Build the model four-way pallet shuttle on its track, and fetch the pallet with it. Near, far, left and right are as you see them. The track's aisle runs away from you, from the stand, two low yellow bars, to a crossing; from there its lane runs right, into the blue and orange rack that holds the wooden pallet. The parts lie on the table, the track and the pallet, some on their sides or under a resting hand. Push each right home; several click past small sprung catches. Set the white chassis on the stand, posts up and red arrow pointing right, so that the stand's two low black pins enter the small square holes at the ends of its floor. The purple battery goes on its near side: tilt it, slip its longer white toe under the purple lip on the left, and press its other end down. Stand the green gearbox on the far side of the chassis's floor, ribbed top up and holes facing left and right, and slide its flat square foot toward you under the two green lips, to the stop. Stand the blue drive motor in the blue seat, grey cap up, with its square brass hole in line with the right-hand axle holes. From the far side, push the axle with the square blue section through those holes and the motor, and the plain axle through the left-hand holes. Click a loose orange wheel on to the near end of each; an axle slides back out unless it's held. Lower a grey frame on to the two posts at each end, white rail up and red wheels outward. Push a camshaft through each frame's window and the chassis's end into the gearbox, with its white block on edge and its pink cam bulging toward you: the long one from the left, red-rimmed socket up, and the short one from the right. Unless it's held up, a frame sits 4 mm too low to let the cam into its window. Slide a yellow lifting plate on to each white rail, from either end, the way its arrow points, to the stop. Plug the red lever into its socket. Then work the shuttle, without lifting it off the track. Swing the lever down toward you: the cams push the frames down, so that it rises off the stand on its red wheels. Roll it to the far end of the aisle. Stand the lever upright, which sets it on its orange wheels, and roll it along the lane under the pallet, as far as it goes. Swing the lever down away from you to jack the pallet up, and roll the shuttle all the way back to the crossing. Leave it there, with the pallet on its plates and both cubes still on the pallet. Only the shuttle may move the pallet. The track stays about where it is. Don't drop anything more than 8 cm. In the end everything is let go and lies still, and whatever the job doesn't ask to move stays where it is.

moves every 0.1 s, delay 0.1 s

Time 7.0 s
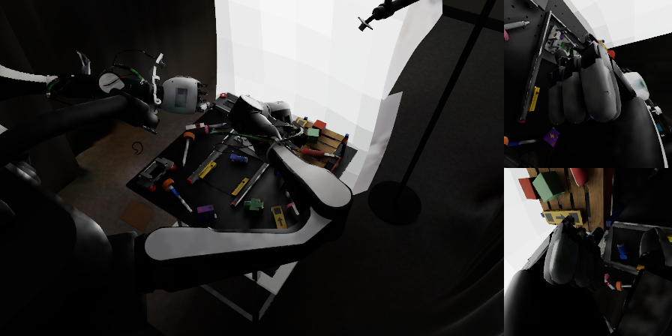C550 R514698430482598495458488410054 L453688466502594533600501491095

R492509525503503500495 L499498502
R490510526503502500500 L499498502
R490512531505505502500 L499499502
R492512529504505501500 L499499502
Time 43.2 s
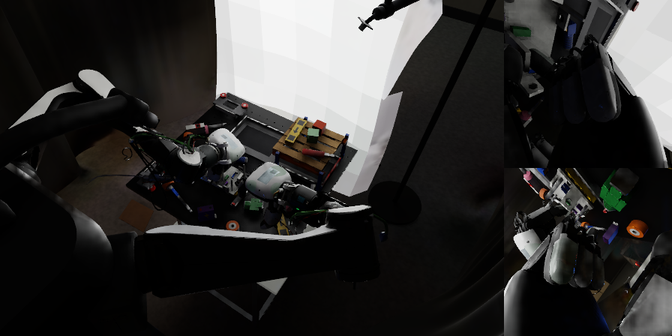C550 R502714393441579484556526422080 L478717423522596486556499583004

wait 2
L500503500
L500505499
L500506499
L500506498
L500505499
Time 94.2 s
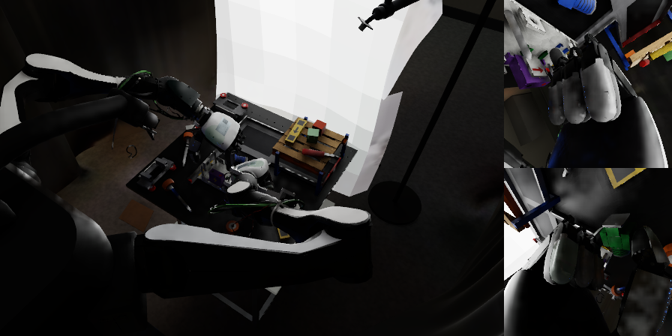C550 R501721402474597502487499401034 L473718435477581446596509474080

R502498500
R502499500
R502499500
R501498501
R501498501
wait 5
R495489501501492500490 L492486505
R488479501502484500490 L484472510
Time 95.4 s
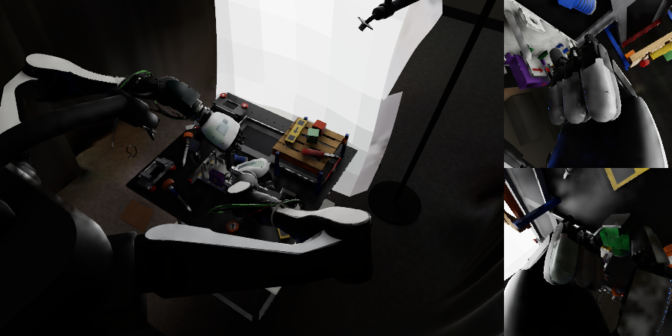C550 R500720402475597501491499400034 L472717435476580445596510473080

R486478501502483500490 L480465516
R489483500502485500490 L480466516
R491488500501489501490 L483473512
R491489500502487500490 L490485506
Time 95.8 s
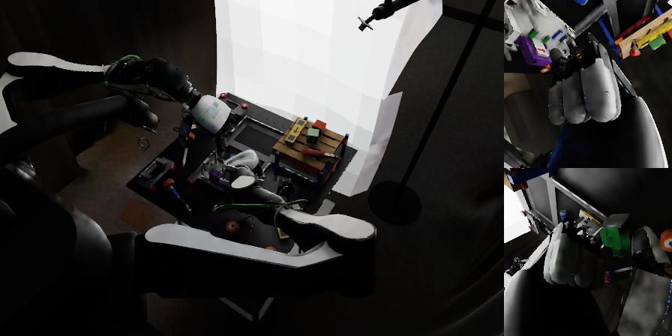C550 R495713402476597498513501401034 L466704440477581446596510474080

R487489501502483500490 L496495502
R486491500502480499490
R485493501501481500490
R488496501501481499490
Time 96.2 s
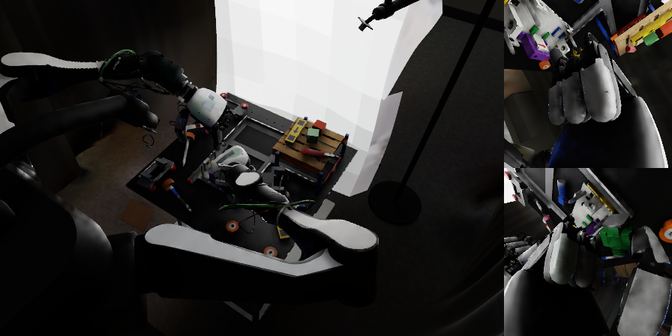C550 R489710402478597494538503408034 L465703441478581446596509475080

R487498501500482499490
R486502501500481499490
R485504502500480499490
R484506502499480499490
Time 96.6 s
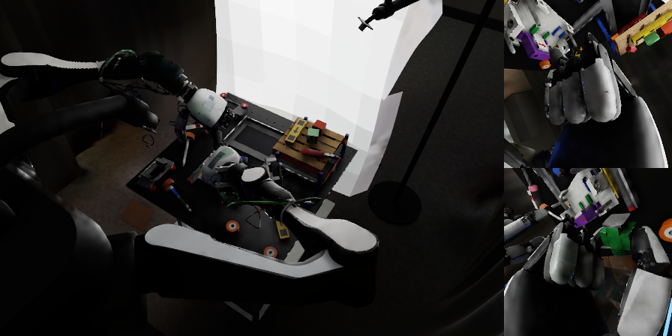C550 R485710402482598490560503420034 L465703441478581446596509474080

R484508502499480500490
R484511502499479500490
R483513501497480501490
R483515501497481501490
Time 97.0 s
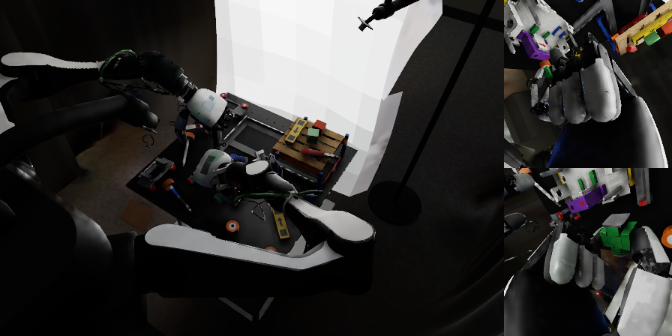C550 R480713403487598485579501439034 L465703441478581446596509474080

R484515501497482501490
R487512500497487501490
R489510501498490501490
R491509501499492501490
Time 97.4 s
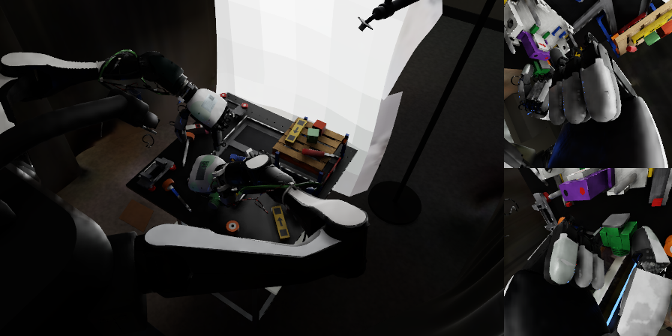C550 R476718403490597480589500455034 L465703441478581446596509474080

R493509500498493501490
R493508500498494501490
R493507500499494501490
R493507500499494501490
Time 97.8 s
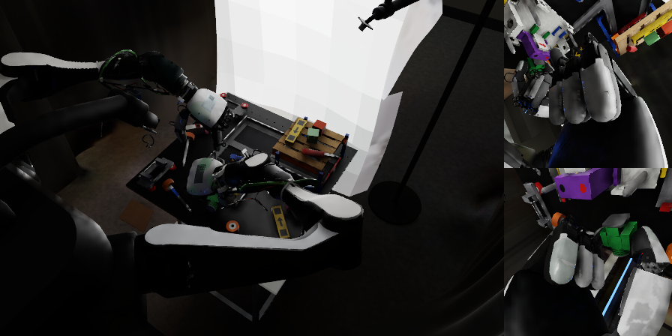C550 R475721403492597478593500463034 L465703441478581446596509474080

R494506500498495501490
R496504500
R497502500
R498501500
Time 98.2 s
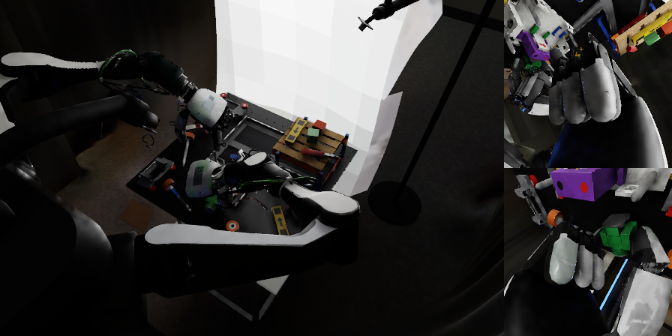C550 R474722403492597477594500467034 L465703441478581446596509474080

hold
hold
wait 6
R499502499
R499505499500501500490
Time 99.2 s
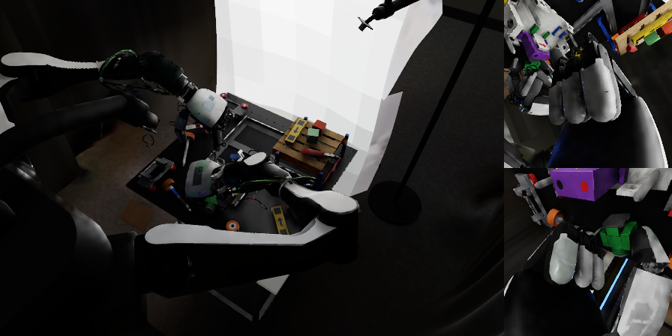C550 R473723403492597476594500467034 L465703441478581446596509474080

R499506499
R499505500
R499505500
R500505501
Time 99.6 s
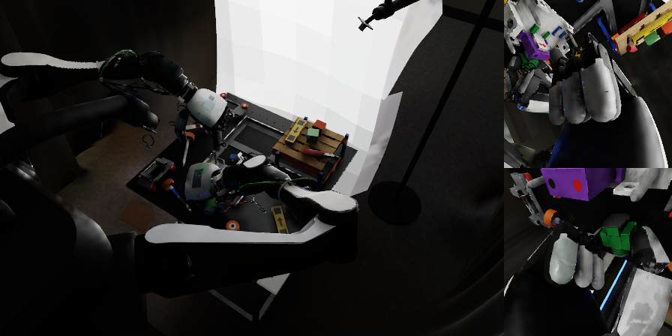C550 R473725403491597476594500467034 L465703441478581446596509474080

R500505500
R500505501
R500505500
R500503501
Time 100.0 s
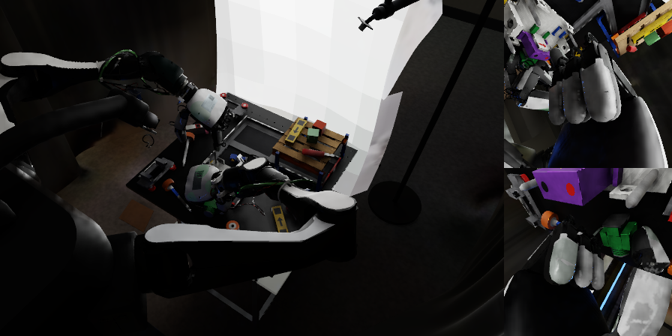C550 R473726403491597476594501467034 L465703441478581446596509474080

R501502500
R500500500
hold
hold
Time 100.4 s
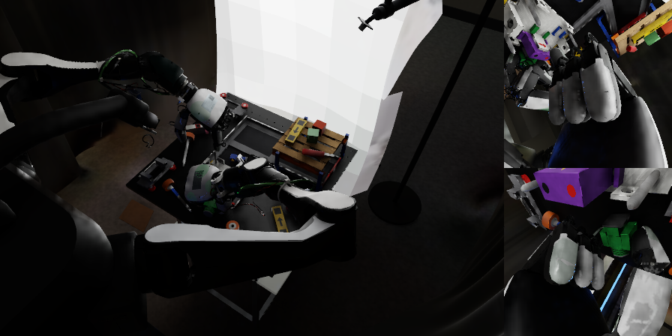C550 R472726403491597476594501467034 L465703441478581446596509474080

hold
R501500501500500500517
R501500501500500500517
R500500500500500500514
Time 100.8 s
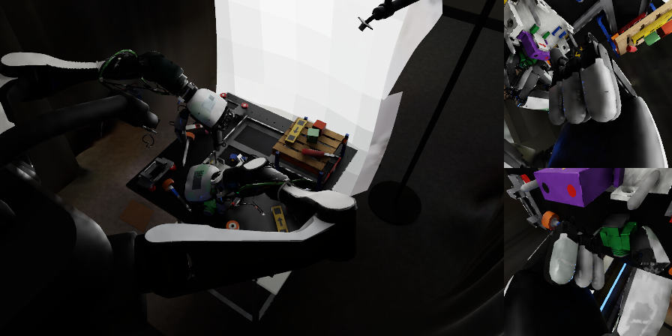C550 R473726403491597476594501467037 L465703441478581446596509474080

R500500500500500500509
R500500500500500500507
R500500500500500500506
R500500499500500500505
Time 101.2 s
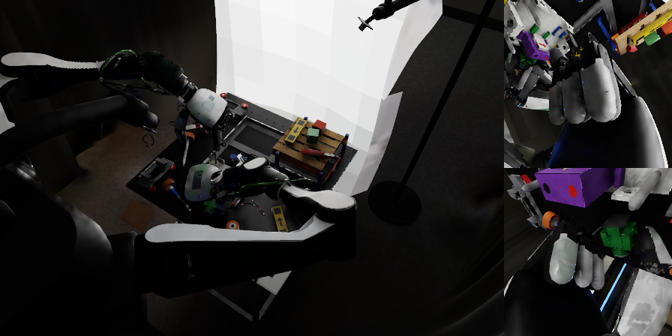C550 R472726403491597476594501467041 L465703441478581446596509474080

R501500500500500500505
R501493501500500500505
R501485502500500500505
R502479503501500500505
R502478503501500500505
R503486502
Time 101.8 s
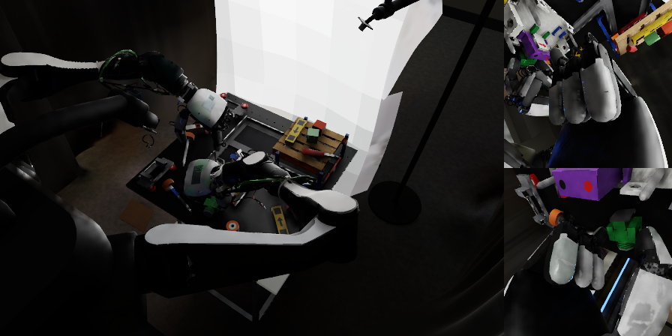C550 R473720404491596475594500466041 L465703441478581446596509474080

R502494501
R501499500
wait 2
R511494497
R522489495
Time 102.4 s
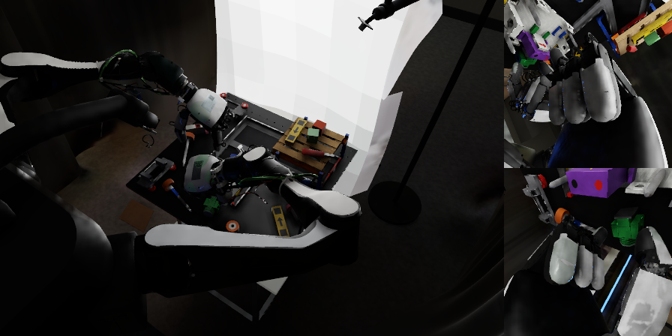C550 R473718404491597476594500467041 L465703441478581446596509474080

R533485494 L500495493506500497496
R539484494 L501489486512501495500
R534486495 L500487484511502495500
R534485495 L500489484512502495493
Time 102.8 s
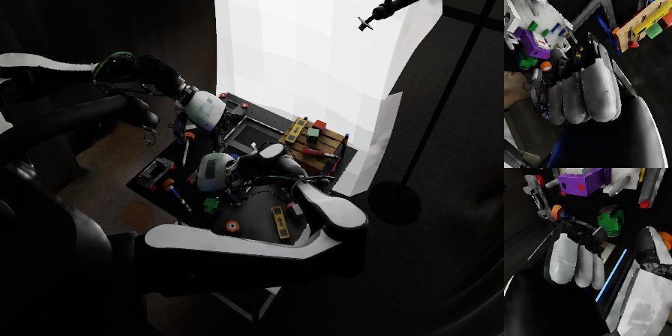C550 R485713401491597476594500467041 L465700436480587455596508473080

R535484494 L500492485513501495493
R534485494 L500492486513501495495
R536485494 L500493484513501494491
R537484494 L501495484514501494492
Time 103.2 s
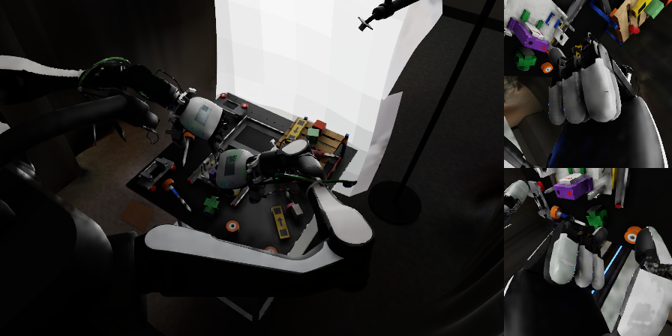C550 R496707399491597475594501467042 L465697431486595471596507474073

R534484494 L500496484512502495495
R521491497 L500498484513502495493
R509496498 L500499483515502494494
R502499499 L501500484514503495492
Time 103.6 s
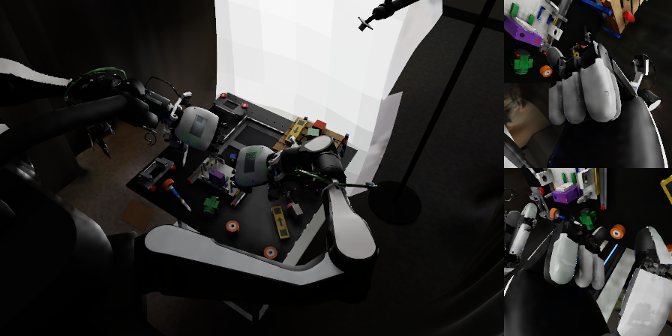C550 R505704398491597476594500466042 L465696425493599488596504474065

L501501486512503496494
L501501490510502496494
L501501492510503496500
L501501493509503497495
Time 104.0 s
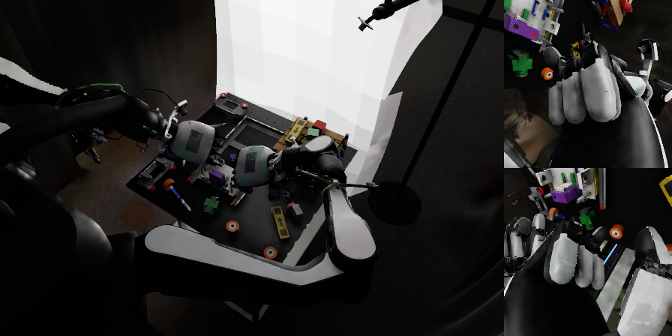C550 R505704398491597476594500466042 L466697420498600500596502473059

L501501494509503498500
L502502493509502497495
L502503492509502497500
L502503491511504497495
